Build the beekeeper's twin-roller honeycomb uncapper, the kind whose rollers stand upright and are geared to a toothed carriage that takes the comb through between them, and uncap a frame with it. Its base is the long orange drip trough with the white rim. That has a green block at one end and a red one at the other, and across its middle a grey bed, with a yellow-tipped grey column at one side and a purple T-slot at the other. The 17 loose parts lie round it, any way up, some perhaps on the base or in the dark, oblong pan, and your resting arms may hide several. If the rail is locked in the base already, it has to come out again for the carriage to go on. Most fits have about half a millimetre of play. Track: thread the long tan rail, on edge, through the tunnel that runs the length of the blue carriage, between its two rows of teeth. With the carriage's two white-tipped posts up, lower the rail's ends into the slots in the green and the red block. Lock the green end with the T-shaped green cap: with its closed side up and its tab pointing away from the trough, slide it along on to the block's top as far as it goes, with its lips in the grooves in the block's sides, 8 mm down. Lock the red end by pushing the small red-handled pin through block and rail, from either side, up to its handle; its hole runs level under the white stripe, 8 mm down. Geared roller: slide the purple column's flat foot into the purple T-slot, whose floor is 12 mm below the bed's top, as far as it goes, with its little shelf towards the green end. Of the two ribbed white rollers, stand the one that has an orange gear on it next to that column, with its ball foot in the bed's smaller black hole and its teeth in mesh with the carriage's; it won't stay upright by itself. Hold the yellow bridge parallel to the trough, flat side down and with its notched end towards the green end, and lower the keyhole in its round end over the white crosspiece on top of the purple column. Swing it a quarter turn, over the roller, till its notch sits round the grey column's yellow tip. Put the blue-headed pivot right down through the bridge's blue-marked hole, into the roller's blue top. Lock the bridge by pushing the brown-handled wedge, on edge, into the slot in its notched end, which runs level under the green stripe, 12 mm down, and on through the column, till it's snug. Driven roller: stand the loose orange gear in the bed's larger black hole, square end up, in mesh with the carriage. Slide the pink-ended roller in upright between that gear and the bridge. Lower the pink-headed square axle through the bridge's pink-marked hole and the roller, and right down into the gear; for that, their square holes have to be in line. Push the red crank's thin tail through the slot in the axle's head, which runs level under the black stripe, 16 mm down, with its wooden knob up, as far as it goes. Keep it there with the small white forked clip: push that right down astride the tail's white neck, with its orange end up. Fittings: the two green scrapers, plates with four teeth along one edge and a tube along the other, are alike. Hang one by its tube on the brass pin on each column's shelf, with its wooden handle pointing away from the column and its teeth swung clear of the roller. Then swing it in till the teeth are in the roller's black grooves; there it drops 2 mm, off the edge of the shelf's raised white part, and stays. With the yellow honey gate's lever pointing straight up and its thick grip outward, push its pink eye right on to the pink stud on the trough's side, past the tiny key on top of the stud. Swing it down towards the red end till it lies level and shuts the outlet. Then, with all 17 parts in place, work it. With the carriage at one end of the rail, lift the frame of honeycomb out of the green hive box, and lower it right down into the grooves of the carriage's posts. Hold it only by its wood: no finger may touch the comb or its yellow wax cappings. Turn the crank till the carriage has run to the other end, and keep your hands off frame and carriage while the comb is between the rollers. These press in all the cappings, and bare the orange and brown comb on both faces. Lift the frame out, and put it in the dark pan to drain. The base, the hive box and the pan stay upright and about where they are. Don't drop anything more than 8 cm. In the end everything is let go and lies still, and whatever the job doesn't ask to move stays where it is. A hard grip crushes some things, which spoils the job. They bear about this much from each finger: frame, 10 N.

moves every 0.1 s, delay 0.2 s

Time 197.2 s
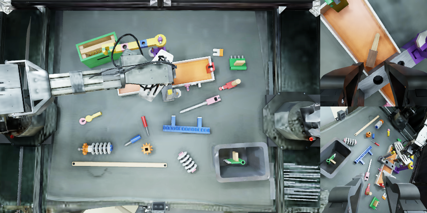C586 R571591245429570498452453574032 L492660287481597514456504411033

R490504502501502496500
R490504502501502496500
R490504502501502496500
R490504502502502496500
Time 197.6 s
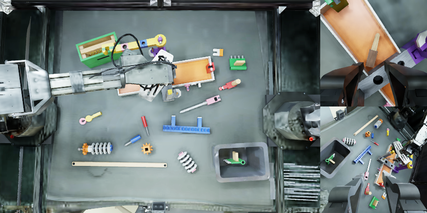C586 R571591244429570497451453573032 L492660287481597514456504411033

R490504502502501496500
R490504501502501496500
R490504502502501497500
R490504502501502497500
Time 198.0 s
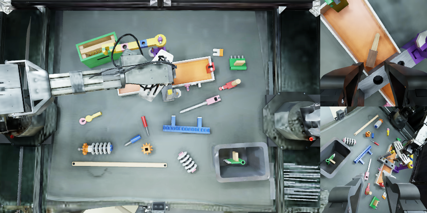C586 R572591245429570498451453573032 L492660287481597514456504411033

R490504501501502497500
R491505502502502496500
R491505502502501496500
R491505501502501496500
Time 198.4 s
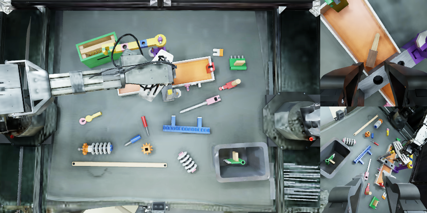C586 R571591245428570498452453574032 L492660287481597514456504411033

R490504502502502496500
R490504502501502496500
R490504501501501496500
R490504502502502497500
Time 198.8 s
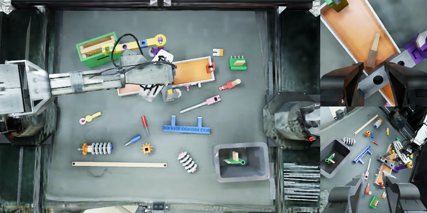C586 R572591245429570498451453573032 L492660287481597514456504411033

R490504503501502497500
R490504500502501497500
R490504502501502497500
R490504501502501496500
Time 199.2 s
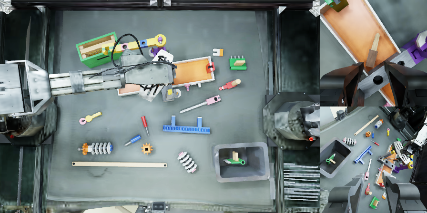C586 R571591245429570498452453574032 L492660287481597514456504411033

R491505502502501496500
R490504502502502496500
R490504502502502496500
R490504502502502496500
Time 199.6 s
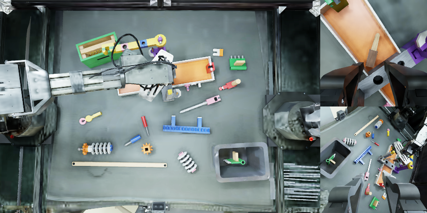C586 R571591245429570498451452573032 L492660287481597514456504411033

R490504501501501496500
R490504501501501496500
R490504503501502497500
R490504502501502497500
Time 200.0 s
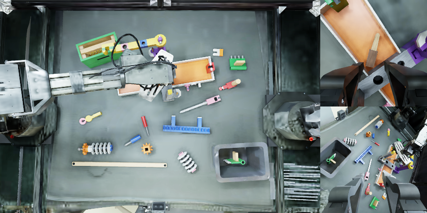C586 R572591244429570497451453573032 L492660287481597514456504411033

R490504502501502497500
R490504502502501497500
R490504501502501497500
R490504501501501496500
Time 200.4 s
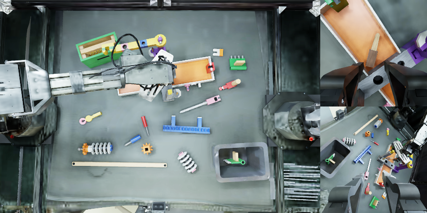C586 R571591245429570498451452573032 L492660287481597514456504411033

R491505501501501496500
R491505503501502496500
R490504503502502496500
R490504503502502497500
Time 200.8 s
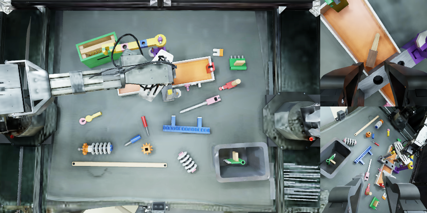C586 R572591244429570497451453573032 L492660287481597514456504411033

R490504502501502497500
R490504501501501496500
R490505502502502496500
R490504502502502496500
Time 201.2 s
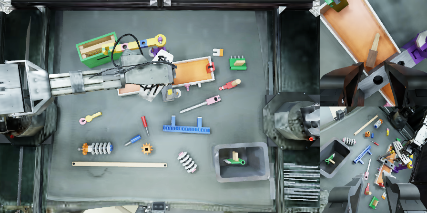C586 R571591244429570497451453573032 L492660287481597514456504411033

R490504501502501496500
R490504500502501496500
R490504502501502497500 L499506500
R490504501502501496500 L498509502
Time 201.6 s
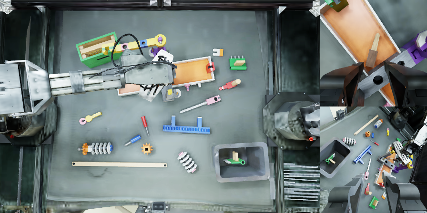C586 R571591245429570498452452574032 L492660287481597514456504411033

R490504502502501496500 L498511502
R490504502502501496500 L498509502
R490504502501502497500 L497509503
R489503501501502497500 L497510503
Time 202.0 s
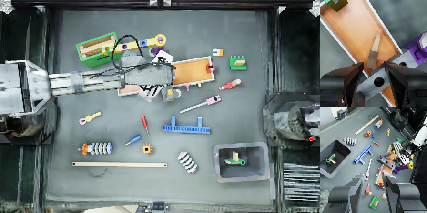C586 R572591245429570498451452573032 L492662287481597514455504411033

R490504502501502497500 L497510503
R490504502502501497500 L497511504
R490504502502501496500 L497512504
R490504502501502496500 L497511504
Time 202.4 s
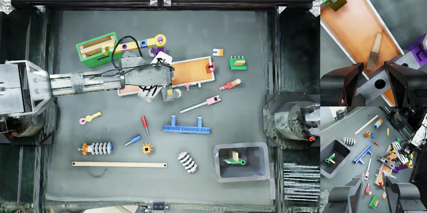C586 R571591245429570498451452573032 L492664287482597514455505411033

R490504502501502497500 L497510504
R490504502502502496500 L497509503
R490504502502502497500 L497509503
R490504501502501496500 L497508503
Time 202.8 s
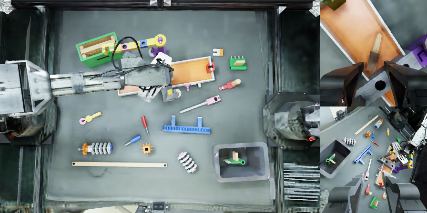C586 R571591245429570498452452574032 L492665287482597514454505411033

R491505501502501496500 L497508503
R491505502501502496500 L497508503
R490504502501502496500 L497508503
R490504503502502497500 L497508503
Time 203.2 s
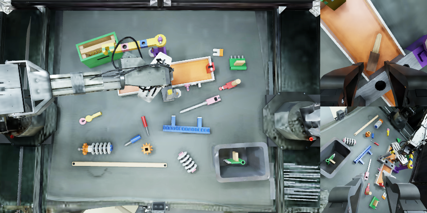C586 R572591244429570497451453573032 L492665287482597514454505411033

R490504502502502497500 L497508503
R490504501502501497500 L497506503
R490504500501501496500 L498504504
R491505501501501496500 L499502503
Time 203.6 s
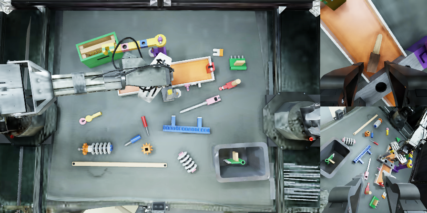C586 R571591245428570498451452573032 L491666287481597514455504411033

R491505502502502496500 L499501502
R490504503502502497500 L499501502
R490504501502501496500 L499501502
R490504501501501496500 L499501502
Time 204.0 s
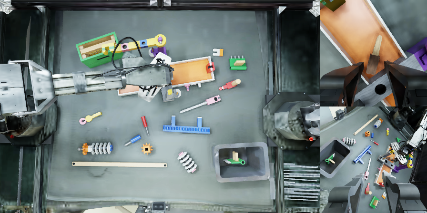C586 R571591245429570498451452573032 L491666287481597514455504411033

R490504501501502496500 L500501502
R490504503501502497500 L500501502
R490504502502502497500
R490504503502502497500
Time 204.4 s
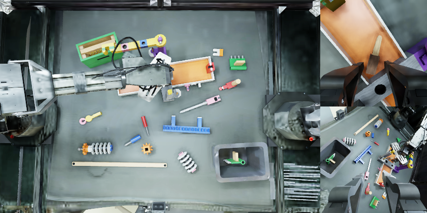C586 R572591244429570497451453573032 L491666287481597514455504411033

R490504501502501496500
R491505501501501496500
R491505502501502496500
R490504503502502496500
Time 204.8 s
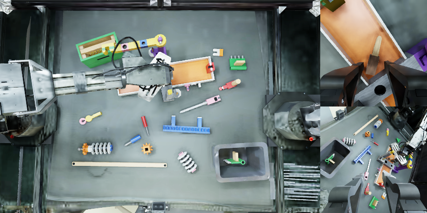C586 R572591244429570497451453573032 L491667287481597514455504411033

R490504502502502497500
R490504502502501497500
R490504501502501496500 L499502500
R491505502502502496500 L499505500
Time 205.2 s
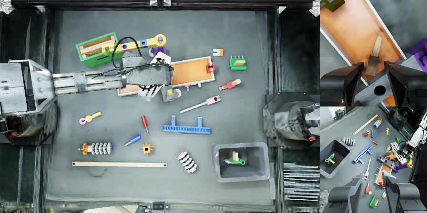C586 R571591245428570498451453573032 L491667287481597514455504411033

R490504502501502496500 L499506501
R490504501501501496500 L499505501
R490504502502501497500 L499505501
R490504503502502497500 L499506501
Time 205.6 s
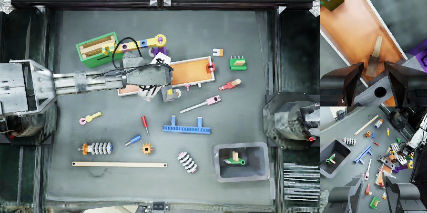C586 R572591244429570497451453573032 L491668288481597514455504411033

R490504501501501497500 L498507502
R490504501501501496500 L498505502
R490504501501502496500 L499504501
R490504502502502497500 L499503501
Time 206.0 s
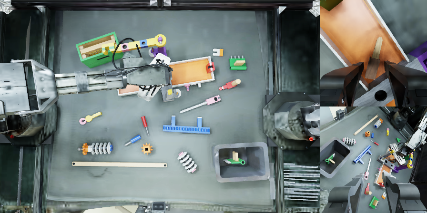C586 R572591244429570497451453573032 L491670288481597514455504411033

R490504502502501497500 L498504501
R490504501502501496500 L498504501
R491505502502502496500 L498503501
R491505502502502496500 L500500500
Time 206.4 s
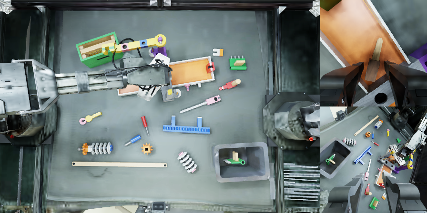C586 R571591244428570497451452573032 L490671288481597514455504411033

R490504501501501496500 L500500500
R490504501501501496500
R490504503501503497500
R490504503501502497500
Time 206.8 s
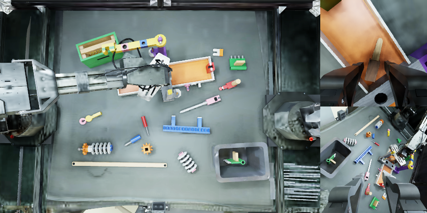C586 R572591244429570497451453573032 L490671288481597514455504411033

R490504501501501497500 L500500501500500500467
R490504502502502496500 L499501500500500500467
R490504502502502496500 L500500501500500500481
R490504501502501496500 L500500500500500500484
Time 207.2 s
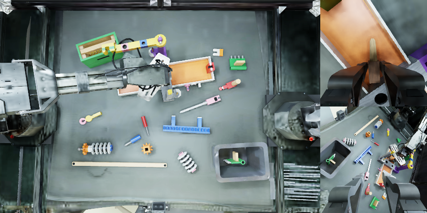C586 R571591245429570498452453574032 L490671288481597514455504411018

R490504501502501497500 L500500500500500500484
R490504502502502497500 L500500500500500500484
R490504501502501496500
R491505500501501496500
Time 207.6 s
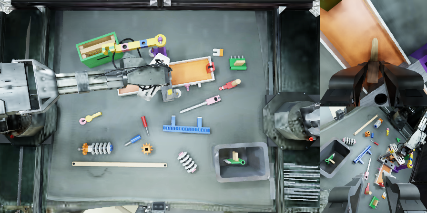C586 R571591245428570498452452574032 L490671288481597514455504411018

R491505501501501496500
R490504502502502496500
R490504503502502497500
R490504501502501497500
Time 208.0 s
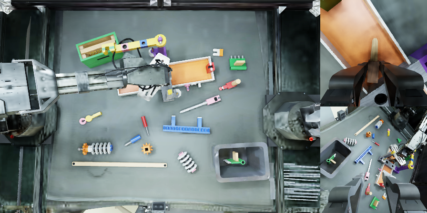C586 R572591245429570498451453573032 L490671288481597514455504411018

R490504501501501497500
R490504501501501496500
R490504502501502496500
R490504503501502497500
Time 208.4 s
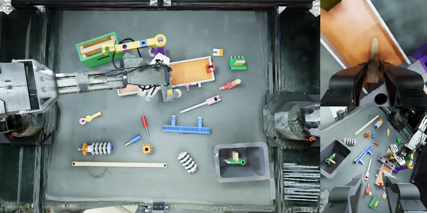C586 R572591244429570497451453573032 L490671288481597514455504411018

R490504502501502497500
R490504502502502497500
R490504502502502496500
R491505501502500496500
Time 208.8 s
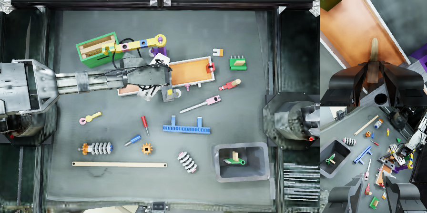C586 R571591245428570498452453574032 L490671288481597514455504411018

R491505501502501496500
R490504503501502496500
R490504502501502497500
R490504503501503497500
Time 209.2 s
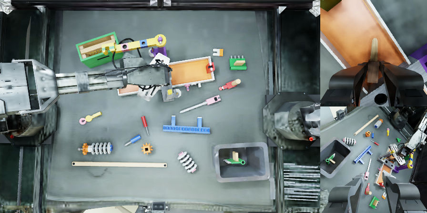C586 R572591244429570497450453573032 L490671288481597514455504411018

R490504502502502497500
R490504501502501496500
R491505500502500496500
R491505502502501496500
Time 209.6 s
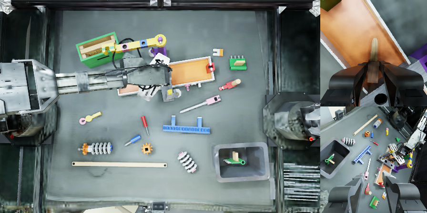C586 R571591245428570498451452573032 L490671288481597514455504411018

R490504502501502496500
R490504503501502497500
R490504502501502497500
R490504502501502497500
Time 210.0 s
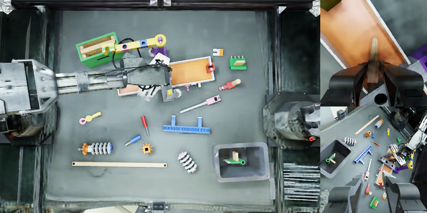C586 R572591244429570497451453573032 L490671288481597514455504411017

R490504502502502496500
R490504501502501496500
R490504500502500496500
R490504502501502496500
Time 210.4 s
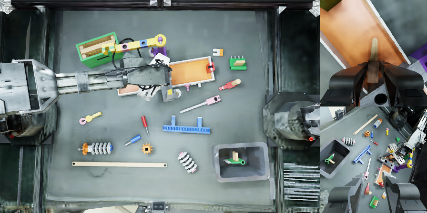C586 R571591245429570498451452573032 L490671288481597514455504411017

R490504502501502496500
R490504503502502497500
R490504502502502497500
R490504502502501497500
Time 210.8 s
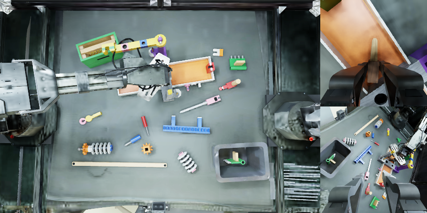C586 R572591245429570498451453574032 L490671288481597514455504411017

R490504501502501496500
R491505502502502496500
R490504502501502496500
R490504501501501496500
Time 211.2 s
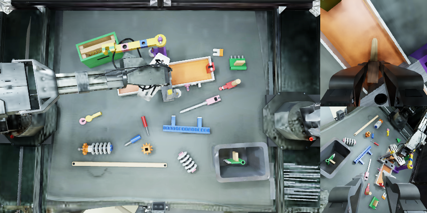C586 R571591245429570498452452574032 L490671288481597514455504411017

R490504501501501497500
R490504503502502497500
R490504502502502497500
R490504501501501496500
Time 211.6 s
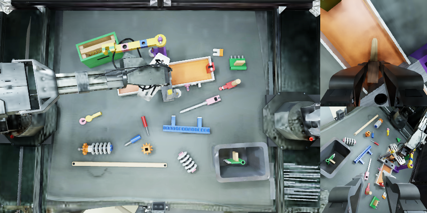C586 R571591245429570498452453574032 L490671288481597514455504411017

R491505500502500496500
R491505503502502496500
R490504503502502496500
R490505502501502496500
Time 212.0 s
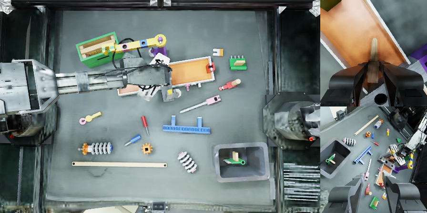C586 R571591245428570498451453573032 L490671288481597514455504411017

R490504502501502496500
R490504502502502496500
R490504502502502497500
R490504501502501496500
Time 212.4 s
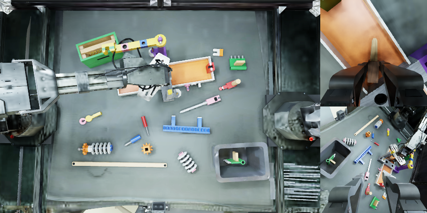C586 R571591245429570498452453574032 L490671288481597514455504411017

R490504501502501496500
R491505502502502496500
R490504502501502496500
R490504502501502496500
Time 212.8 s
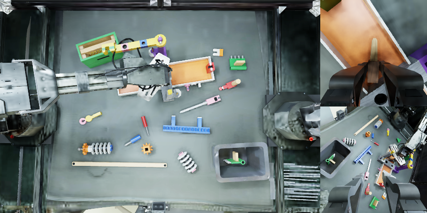C586 R571591245429570498451452573032 L490671288481597514455504411017

R490504502501502497500
R490504502502502497500
R490504501502501497500 L503485497
R490504500502500497500 L506471495
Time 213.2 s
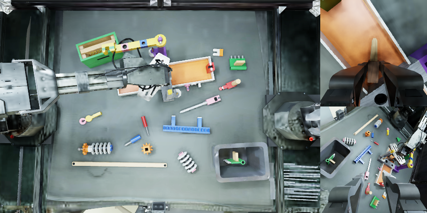C586 R571591245429570498452453574032 L490671288481597514455504411017

R491505501502501496500 L509453488500502499490
R491505502501502496500 L510440483500503498490
R491505502501502496500 L502440468499509497490
R490505503502502496500 L492447457498514497490
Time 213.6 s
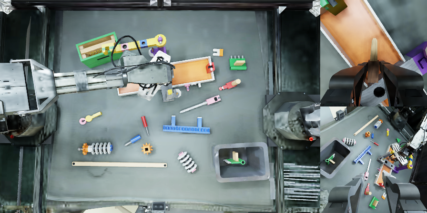C586 R571591244429570497451453573032 L491661287478597514456503410017

R490504502502502497500 L484462455498517498490
R490504502502502497500 L479475457498516499490
R490504501502501496500 L478484463499515500490
R491505501502501496500 L475491467499515500490
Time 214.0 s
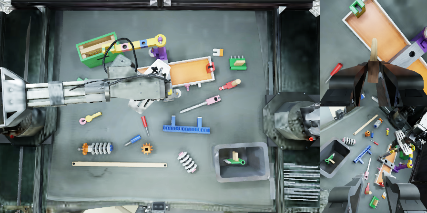C586 R571591245428570498452452574032 L486648273481597515442501418017

R490505502501502496500 L472497467499516500490
R490505501501501496500 L473499469499515499490
R490504502502502497500 L472506472499515500490
R490504503502502497500 L471511474498515500490
